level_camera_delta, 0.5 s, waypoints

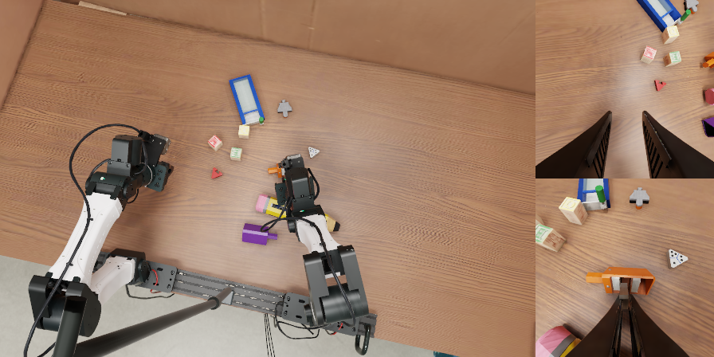R 56 1139 280, -14 77 62, 98 2 20, 9. L -280 1041 286, 24 88 41, 93 -8 -36, 37. Camera 1172, 0 97 24, 100 0 0

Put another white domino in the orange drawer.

R502501503500507500494 L500500500500500500501
